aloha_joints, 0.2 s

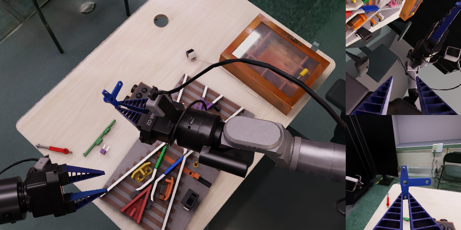R joints -25 -57 41 -109 27 6 -6, 491 -96 238, 76 63 -14, 62 -78 -9, 12. L joints -46 39 -35 -61 134 83 60, 354 14 244, -23 -96 -19, 58 -29 76, 45. Camera 169 -56 1024, 29 -16 -94, -48 -88 0
[-0.808, 0.680, -0.610, -1.072, 2.333, 1.456, 1.047, 0.44, -0.433, -0.991, 0.720, -1.904, 0.468, 0.109, -0.104, 0.12]

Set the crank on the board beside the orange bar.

[-0.813, 0.680, -0.609, -1.065, 2.334, 1.460, 1.046, 0.45, -0.306, -0.905, 0.613, -1.913, 0.608, -0.018, -0.212, 0.00]
